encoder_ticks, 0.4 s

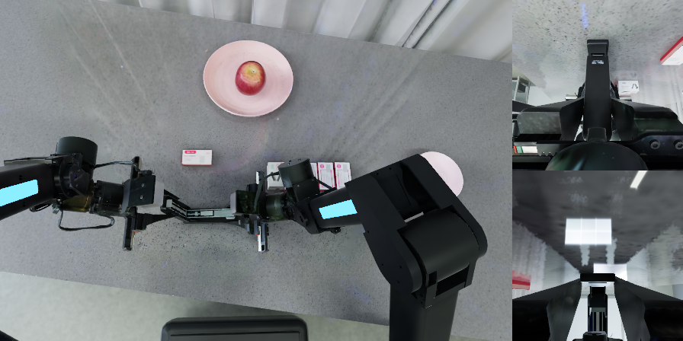R joints 22 131 50 19 -49 -57, 292 17 11, -2 82 -57, -100 -3 0, 33. L joints 4 112 51 -31 54 94, 288 135 97, 2 -81 -59, 100 3 0, 32. Camera 150 7 715, 33 -6 -94, 0 -100 6
2300,3538,2622,2262,1493,1400,33,2089,3322,2623,1701,2665,3123,32

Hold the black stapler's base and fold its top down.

2300,3539,2622,2262,1493,1399,27,1976,3292,2582,1857,2615,2933,28
